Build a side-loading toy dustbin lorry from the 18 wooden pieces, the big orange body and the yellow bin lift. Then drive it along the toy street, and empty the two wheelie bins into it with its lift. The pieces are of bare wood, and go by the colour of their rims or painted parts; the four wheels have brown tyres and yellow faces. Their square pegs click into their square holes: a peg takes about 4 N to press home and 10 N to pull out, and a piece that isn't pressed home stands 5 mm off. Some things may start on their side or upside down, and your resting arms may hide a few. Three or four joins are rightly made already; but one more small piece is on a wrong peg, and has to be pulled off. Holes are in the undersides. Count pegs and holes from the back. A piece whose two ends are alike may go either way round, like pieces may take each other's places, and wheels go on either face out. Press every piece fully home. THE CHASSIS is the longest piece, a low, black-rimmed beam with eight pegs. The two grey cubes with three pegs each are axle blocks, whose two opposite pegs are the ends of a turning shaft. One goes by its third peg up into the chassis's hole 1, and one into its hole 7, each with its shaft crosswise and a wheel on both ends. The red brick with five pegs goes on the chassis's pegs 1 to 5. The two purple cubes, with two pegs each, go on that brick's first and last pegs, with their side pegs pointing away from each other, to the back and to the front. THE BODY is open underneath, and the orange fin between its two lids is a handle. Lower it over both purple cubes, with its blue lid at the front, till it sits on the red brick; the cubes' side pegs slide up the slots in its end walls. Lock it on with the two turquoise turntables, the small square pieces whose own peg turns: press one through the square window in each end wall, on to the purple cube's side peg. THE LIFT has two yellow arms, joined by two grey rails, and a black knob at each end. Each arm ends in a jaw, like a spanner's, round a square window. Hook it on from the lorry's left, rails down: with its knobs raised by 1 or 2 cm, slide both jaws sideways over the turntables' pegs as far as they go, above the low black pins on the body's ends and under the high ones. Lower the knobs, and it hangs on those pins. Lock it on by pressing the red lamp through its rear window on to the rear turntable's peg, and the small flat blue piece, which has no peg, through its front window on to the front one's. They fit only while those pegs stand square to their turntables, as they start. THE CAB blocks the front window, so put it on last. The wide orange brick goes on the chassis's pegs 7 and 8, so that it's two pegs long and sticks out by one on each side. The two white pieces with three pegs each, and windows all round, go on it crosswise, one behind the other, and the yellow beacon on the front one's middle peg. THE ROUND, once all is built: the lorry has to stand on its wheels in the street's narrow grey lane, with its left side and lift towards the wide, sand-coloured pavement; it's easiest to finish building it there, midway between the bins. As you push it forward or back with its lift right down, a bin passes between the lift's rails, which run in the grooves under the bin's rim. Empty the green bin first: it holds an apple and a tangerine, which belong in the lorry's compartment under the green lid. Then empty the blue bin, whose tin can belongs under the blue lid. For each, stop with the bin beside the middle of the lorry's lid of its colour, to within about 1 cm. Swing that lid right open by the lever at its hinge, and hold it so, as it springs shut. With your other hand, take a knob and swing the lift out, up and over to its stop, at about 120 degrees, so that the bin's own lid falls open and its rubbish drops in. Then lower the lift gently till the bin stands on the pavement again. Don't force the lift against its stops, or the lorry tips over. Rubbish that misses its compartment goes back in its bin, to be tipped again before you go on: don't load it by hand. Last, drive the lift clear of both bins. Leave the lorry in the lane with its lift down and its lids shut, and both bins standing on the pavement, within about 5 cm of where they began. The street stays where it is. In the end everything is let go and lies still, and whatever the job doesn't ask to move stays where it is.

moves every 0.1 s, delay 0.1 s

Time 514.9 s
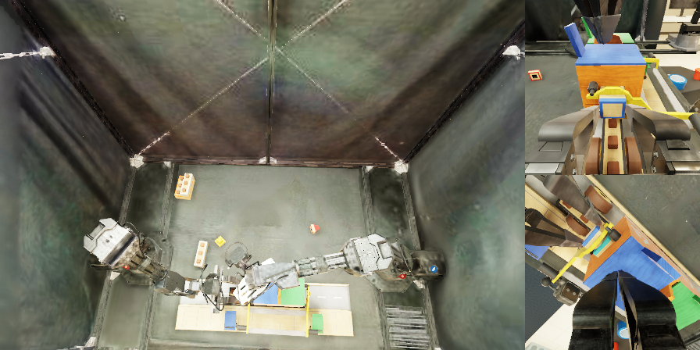C564 R492759276497600500574502567000 L484778273597523495505501600030

R499469501 L501503503
R509483512502496505514 L500503502
R518492522503493510507 L500503502
R519489524503493512500 L500502503
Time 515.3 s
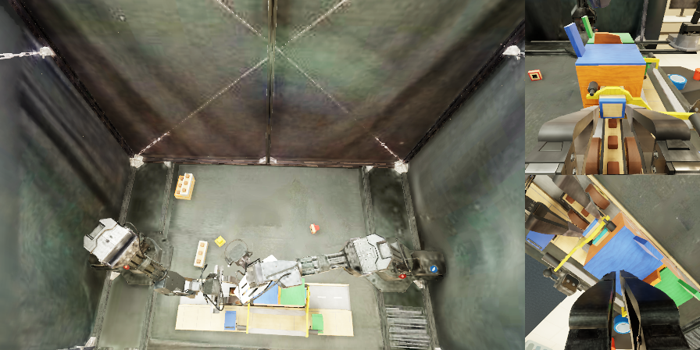C564 R495754278494600502570503571008 L484778273597523495505501600030

R523490528503493513500 L501502503
R526496530504491513505 L500503503
R521496526504492512505 L500503502
R522496526504492512508 L500502502
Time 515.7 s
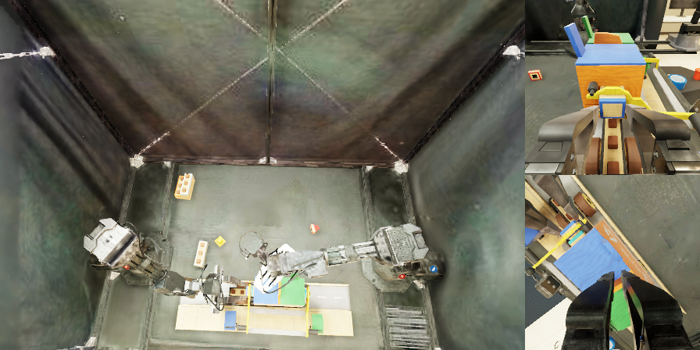C564 R504752286480598505561509579008 L484778273597523495505501600030

R525498528504490513506 L501503502
R522498525503492511500 L501502503
R522498526503492512506 L501502503
R525500527504491512505 L500502502
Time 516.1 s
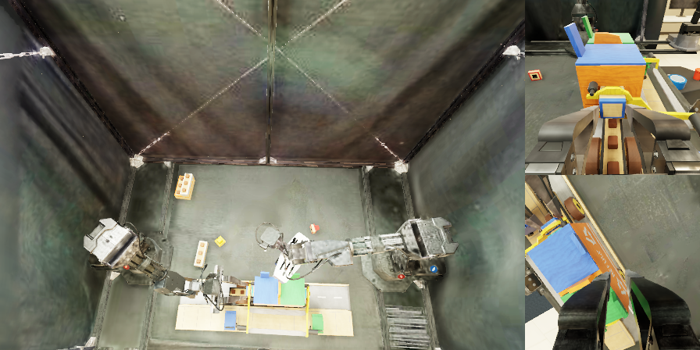C564 R512752294467594506549512586016 L484778273597523495505501600030

R520500524503493511500 L501503503
R521501524503492511506 L500502502
R524502525503490511506 L500502503
R521501522503493510500 L501502503
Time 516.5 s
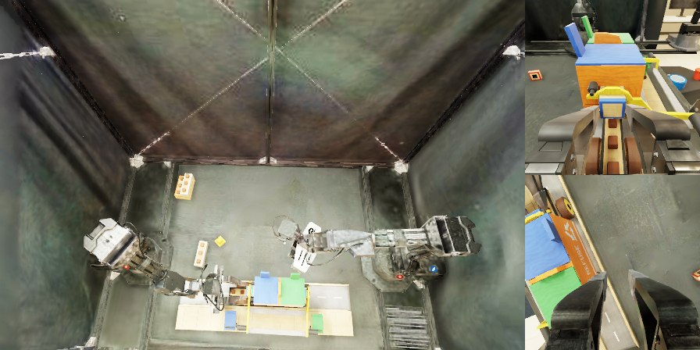C564 R521751303454589505536514592024 L484778273597523495505501600030

R522500525502493511505 L501502503
R524503524502491511505 L501503502
R520502524502494510500 L500503503
R521503524501494510506 L500503502
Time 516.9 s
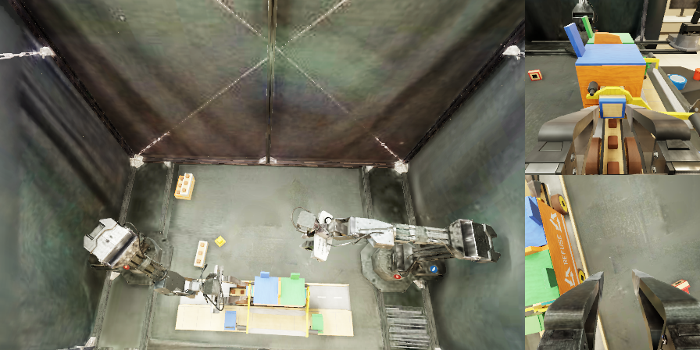C564 R530751312443582503524513596028 L484778273597523495505501600030

R524504524501492511506 L500503503
R520502524501495510500 L500502502
R521503524500495510505 L501502503
R523503524500492512505 L501502502
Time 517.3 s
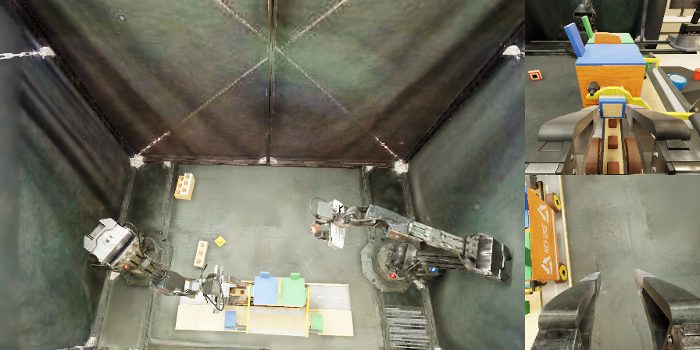C564 R539750319433574499509510599036 L484778273597523495505501600030

R521504523498495510500 L500503502
R521502524497495511506 L501502502
R523503522498492512506 L501501502
R521503522497494510500 L501501502
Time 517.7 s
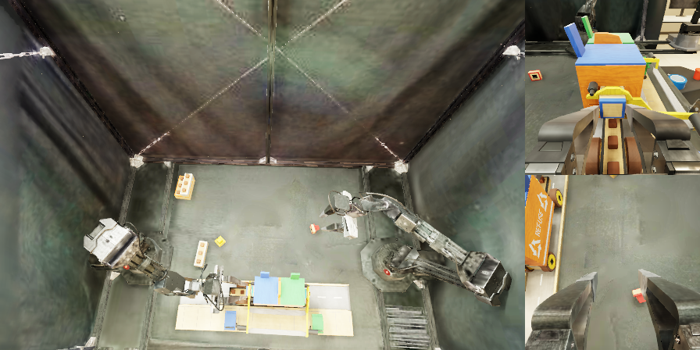C564 R548751327424565493496506600043 L484778273597523495505501600030

R522502524497495511506 L500502501
R523504523498491513505 L501502501
R521504523497493512500 L501501502
R516516518496496510500 L500503502
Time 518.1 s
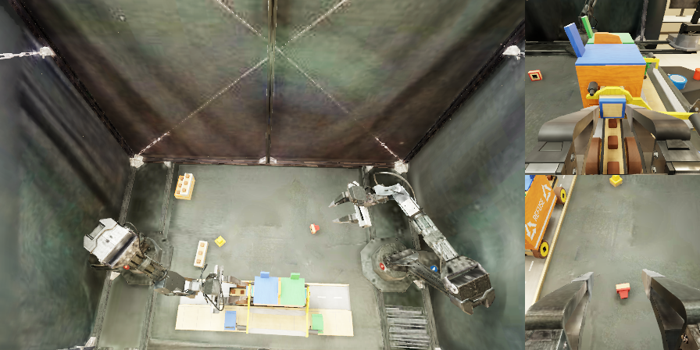C564 R558751336418555487485502599048 L484778273597523495505501600030

R512528511497495508500 L500503502
R512536512497496507500 L500502502
R508540508496499505500 L501502502
R503542504495501503500 L500502502
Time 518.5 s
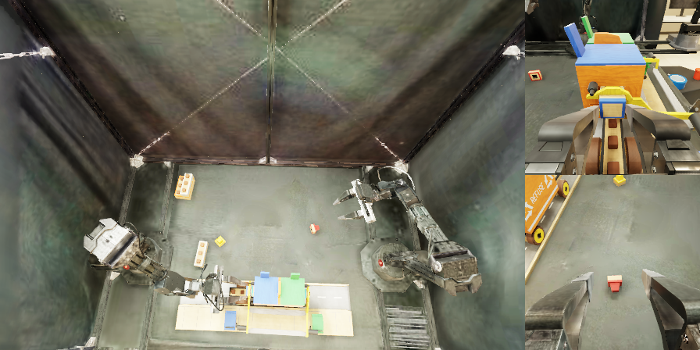C564 R562762339415549481478499598048 L484778273597523495505501600030

R500544500495502502500 L501502502
R499533500496502501500 L500503501
R499533499496502501500 L500502502
R499537498497502501500 L501502502
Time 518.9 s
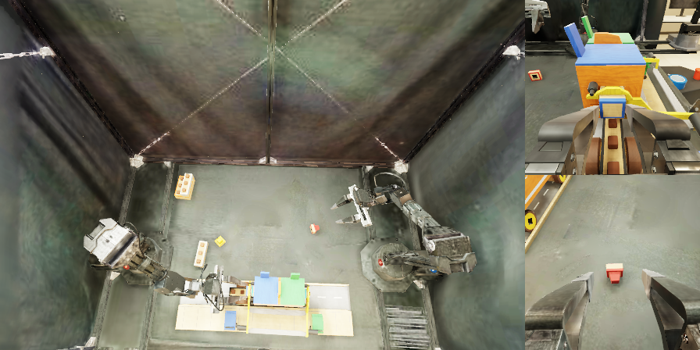C564 R562774339415548481478500597048 L484778273597523495505501600030

R499542498496502501500 L500502502
R499533498496502500500 L501502501
R497529495496501500500
R495526494496501500500 L500502501
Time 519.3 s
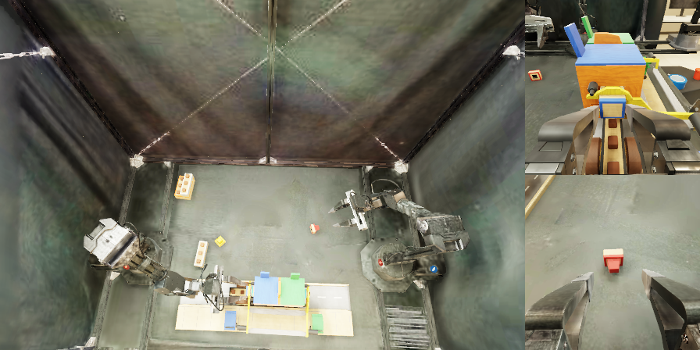C564 R562786339415548481478500598048 L484778273597523495505501600030

R494526493496501500500 L500503502
R495522494496501500500 L501502501
R497516494496501501500 L501501502
R495512494496501501500 L500503501
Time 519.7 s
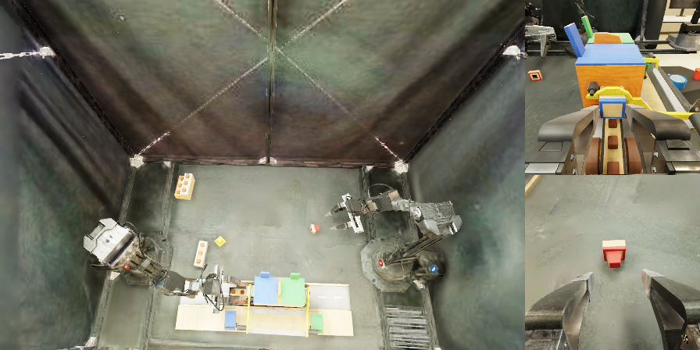C564 R561793338415548480478500597048 L484778273597523495505501600030

R494510494497501500500 L500503502
R493509493497500500500 L501502502
R494509492496500500500 L501502501
R494509494497501500500 L500503501
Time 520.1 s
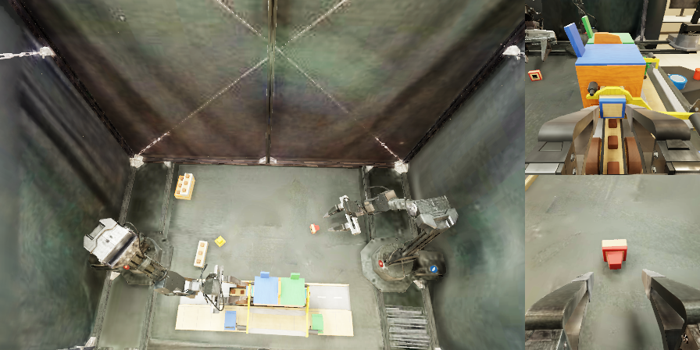C564 R558796338415548480477500597048 L484778273597523495505501600030

R494508495497501500500 L500503502
R495506494497501500500 L500503502
R498505495497501500500 L500502502
R500504495497501500500 L500504502
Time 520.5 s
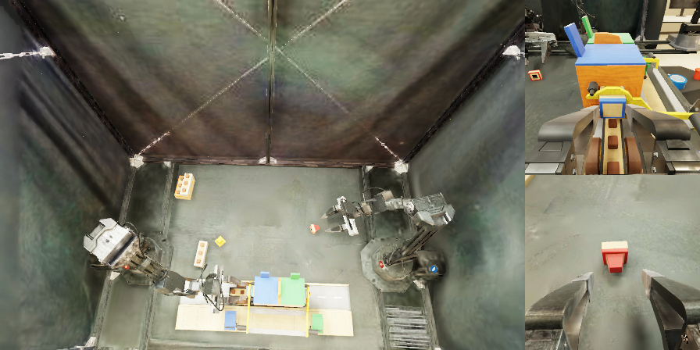C564 R557797338415548480478500597048 L484778273597523495505501600030

R500503495497501500500 L501502501
R500503495497501500500 L501502503
R500503494496500500500 L501502503
R501503495497501500500 L501502502
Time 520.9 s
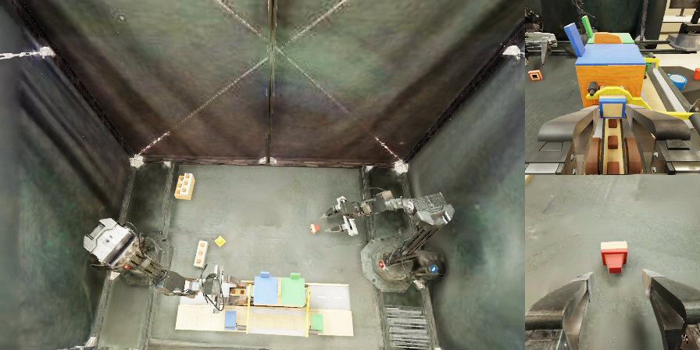C564 R557797337415548480478500597048 L484778273597523495505501600030

R500503494497500500500 L500503502
R500503495497500500500 L501502502
R500503495497501500500 L500503502
R501502495497501500500 L500503502
R501503494497501500500 L501502502
R500502496497501500500 L500503503
R500502495497500500500 L500503503
R500503494497500500500 L500503502
R500502495497500500500 L501502502
R500502496497501500500
R500502496 L500503501
R501502495497500500500 L500502502
R500502495497501500500 L501501501
R500502496497501500500 L501503502
R500502496 L500503502
R501502496497501500500 L500503502
R500502496497501500500 L500503502
R500502495 L500502503
R500502496 L500502503
R494508494 L500503503
R488514491498501499500 L500503502
R484515491
R485513494 L500502501
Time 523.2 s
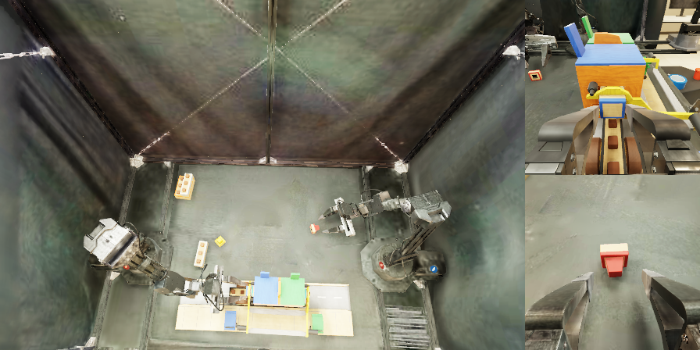C564 R553800336415549481478500597048 L484778273597523495505501600030

R487511494497501499500 L501502502
R487510496 L500503502
R492507497 L500502502
R496504499 L501502501
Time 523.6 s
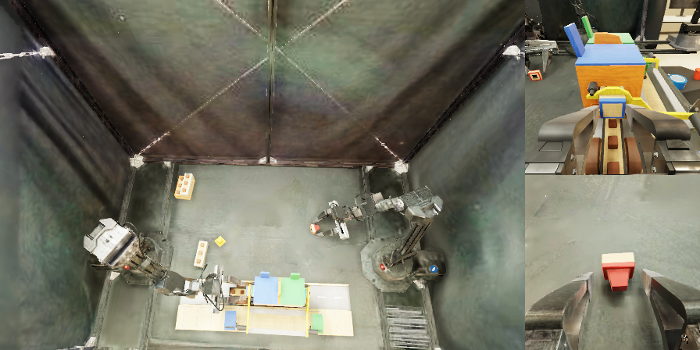C564 R549803335415549480478501597048 L484778273597523495505501600030

R499503500499501500460 L501501502
R500503500498501500460 L500503501
R500503499498501500466 L500503502
R500503500498501500470 L500502502
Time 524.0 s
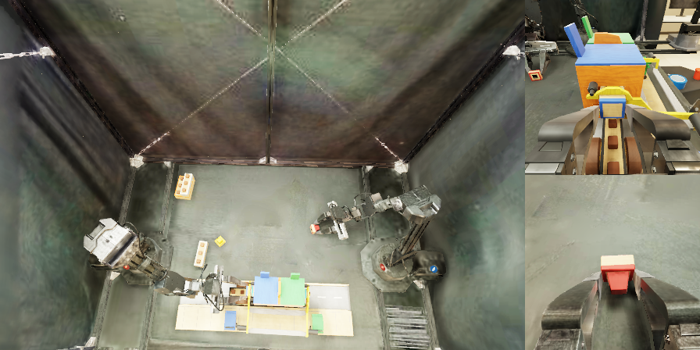C564 R549803335415549481478501598030 L484778273597523495505501600030

R500502499498500500470 L501501502
R500503499498501500470 L501502502
R500490498 L500503502
R501478499 L500502501
R500463499 L500503502
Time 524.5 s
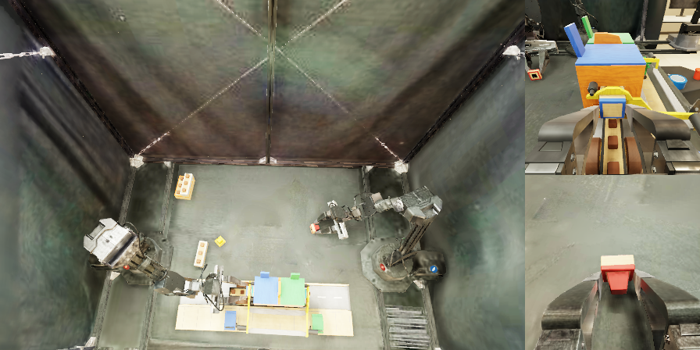C564 R548799335415549481478501598030 L484778273597523495505501600030

R500454499 L501502502
R501444500500500500490 L500503502
R501438499500499499490 L501502502
R500446495497496494490 L500502502
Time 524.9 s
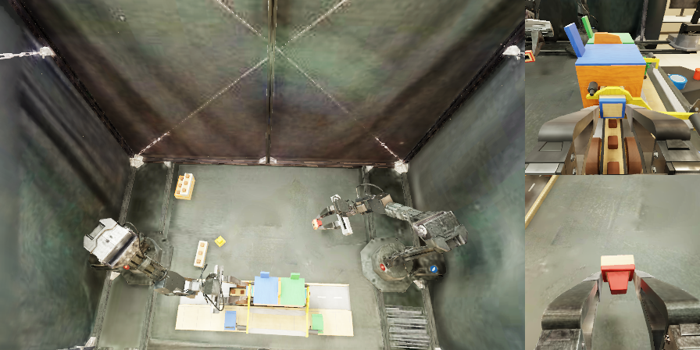C564 R548780335416550481479502598030 L484778273597523495505501600030

R500459491494494488490
R500480487492492484490 L501501502
R500494486491492483490 L500503501
R500500487490492483490 L500503502
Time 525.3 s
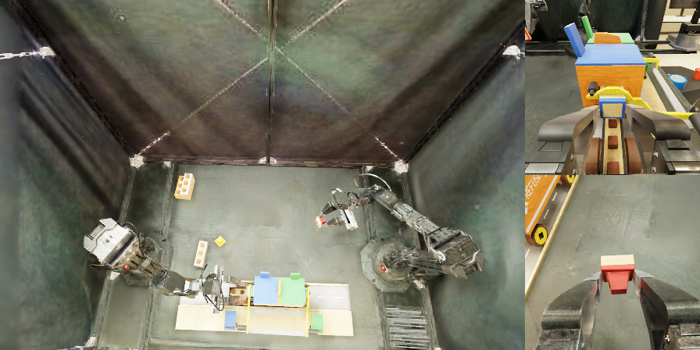C564 R549770331427562470474515595030 L484778273597523495505501600030

R500501488490493483490
R500502487491493482490 L500503502
R499502486492493482490 L500503502
R499502485494495481490 L500503502
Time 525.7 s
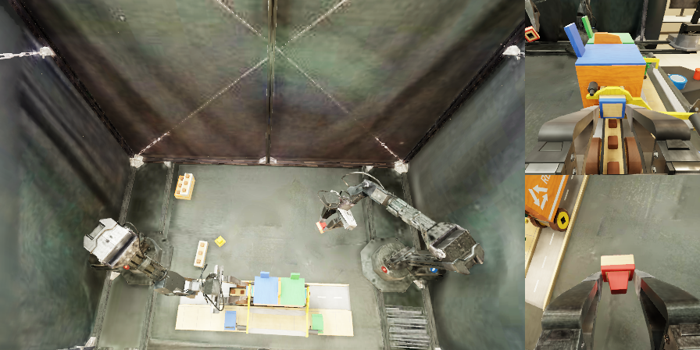C564 R550771326445572458472531591030 L484778273597523495505501600030

R499501485497496480490 L501502501
R499501485500496480490 L500502501
R499501485501496480490 L501501502
R498501485502496480490 L501503502
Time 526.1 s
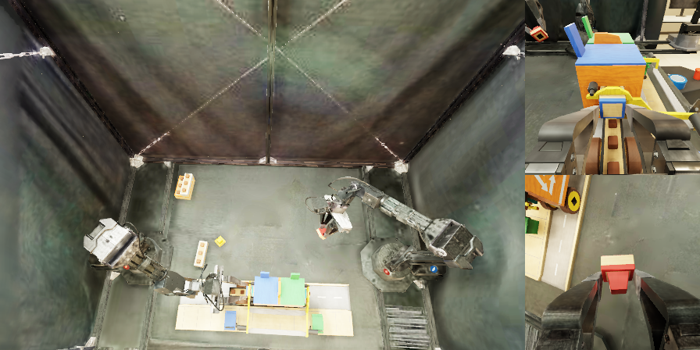C564 R551771320466583455478539589030 L484778273597523495505501600030

R499501485504497480490 L500502502
R498500484507498482490 L500503502
R499500484510499483490 L500503503
R498500483512499485490 L501503502
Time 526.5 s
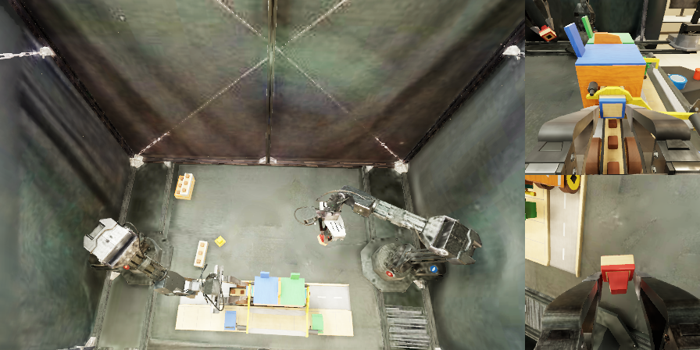C564 R551771315488592462486536592030 L484778273597523495505501600030

R498500483514500486490 L500503502
R498499483516501488490 L501502502
R498500482517500490490 L500503502
R499501482519501493490 L500503502
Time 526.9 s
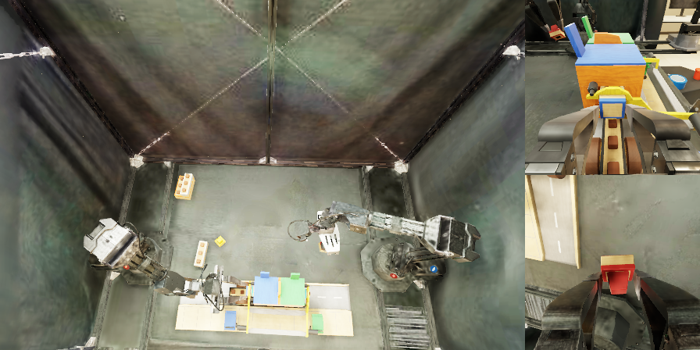C564 R552771308504598480492520598030 L484778273597523495505501600030

R500502481520502496490
R499501481520502500490 L500503502
R499501482520501503490 L500503501
R500502482519501506490 L500502501
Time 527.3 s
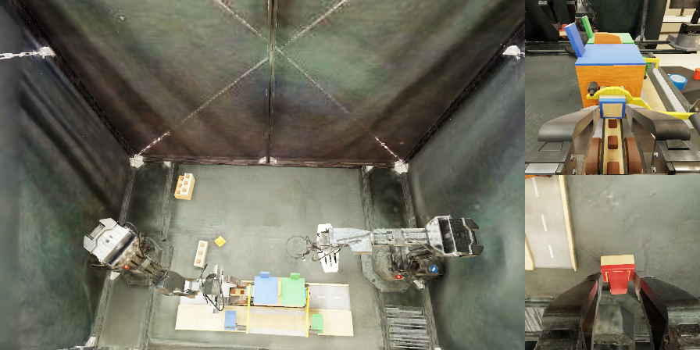C564 R551770301505600505496495600030 L484778273597523495505501600030

R500502481519501508490 L500502502
R499502481517501512490 L501503502
R499502482515501514490 L501502501
R499503483513500516490 L500503502
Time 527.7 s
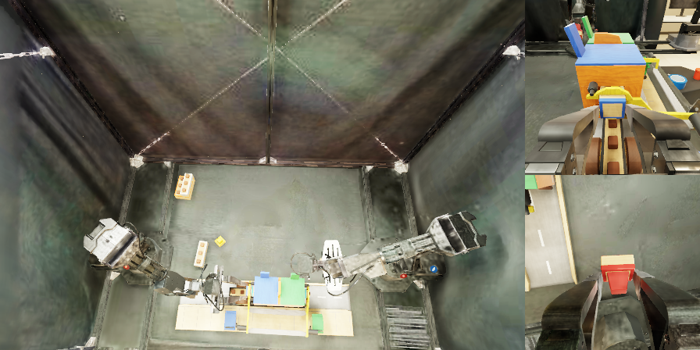C564 R551770294492596526501474597030 L484778273597523495505501600030

R498502483512499517490 L500502501
R498502483509499519490 L500503502
R499502483506498520490 L500502502
R498501483503497520490 L501501501
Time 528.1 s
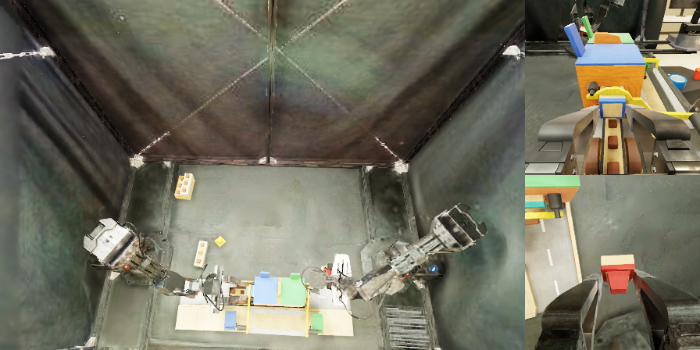C564 R551770287470589536509465593030 L484778273597523495505501600030

R498501484501497520490 L500502502
R498502484500496520490 L501502502
R498502484500496520490 L501501502
R498502483497495520490 L501502501
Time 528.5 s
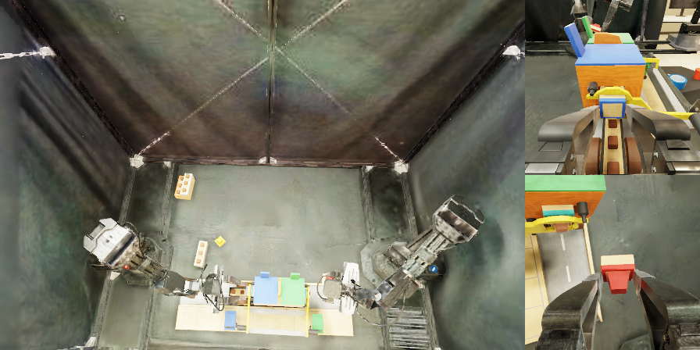C564 R551769281448578534515470594030 L484778273597523495505501600030

R498502483495494519490 L501501502
R499502484493493517490 L500502501
R499503485492492516490 L501502502
R499502486491492516490 L501502502
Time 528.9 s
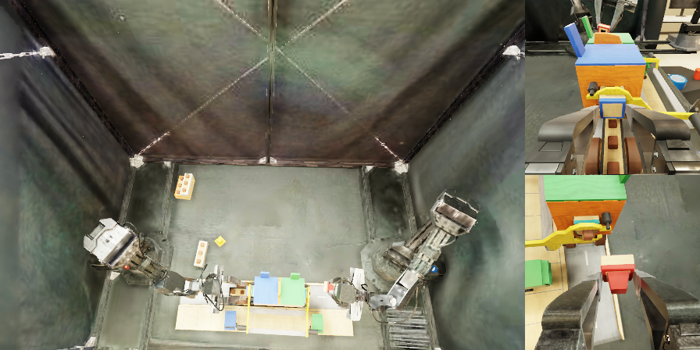C564 R551769275429567522514484598030 L484778273597523495505501600030

R499503485491492516490 L501502502
R500505485491491515490 L500502502
R500507484491490515490 L500501501
R498517490496493510490 L500503501
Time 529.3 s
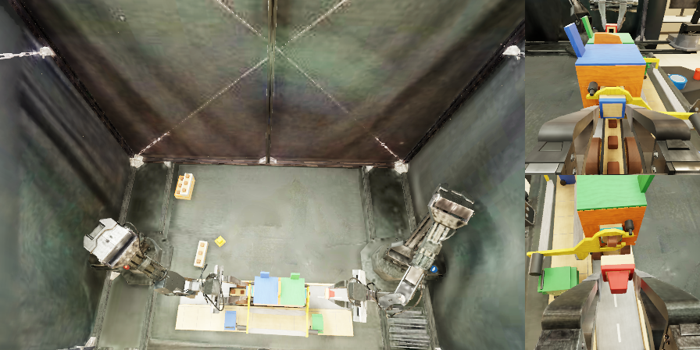C564 R551769269416554505508502600030 L484778273597523495505501600030

R496525496500496505490 L501502501
R495528500503498501490 L501502501
R495525502504499500490 L500503502
R497519502504499500490 L500503502
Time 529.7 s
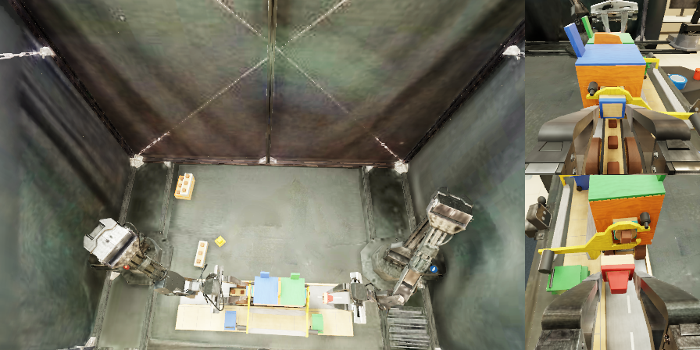C564 R550776267413550501504505600030 L484778273597523495505501600030

R494513503503500500490 L501502501
R492509503 L501502502
R491507503 L500503502
R491506502 L500503503
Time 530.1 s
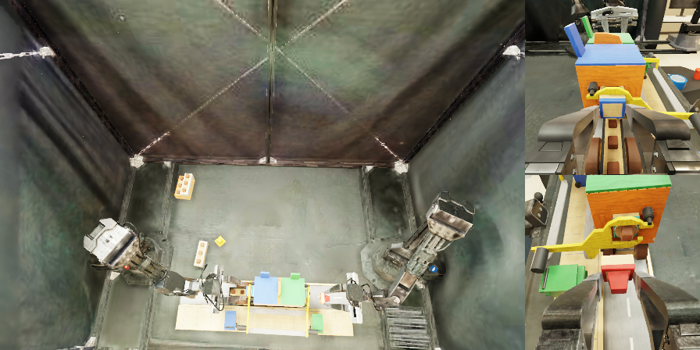C564 R548778268413550501503504600030 L484778273597523495505501600030

R490505501 L500502502
R489504500 L501502502
R491502499 L500502502
R495502498 L500503503
